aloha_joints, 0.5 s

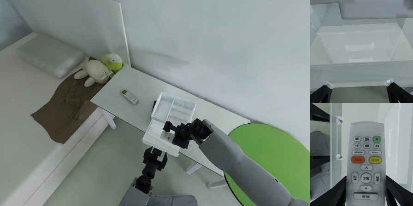R joints -4 -29 37 105 25 -54 55, 420 -48 239, 13 35 -93, 93 -37 0, 48. L joints -25 11 -23 -92 -2 0 -3, 386 35 151, 84 -35 -42, -41 -91 -4, 75. Torso joints -225. Base. Camera 159 61 998, 53 -1 -85, 0 -100 1
[-0.436, 0.191, -0.406, -1.612, -0.036, 0.005, -0.046, 0.83, -0.067, -0.503, 0.653, 1.830, 0.441, -0.947, 0.969, 0.53, -0.225, 0.000, 0.000, 0.000]

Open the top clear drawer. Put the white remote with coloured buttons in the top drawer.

[-0.436, 0.191, -0.406, -1.612, -0.036, 0.005, -0.046, 1.00, -0.079, -0.367, 0.612, 1.765, 0.630, -0.940, 1.071, 0.40, -0.225, 0.000, 0.000, 0.000]
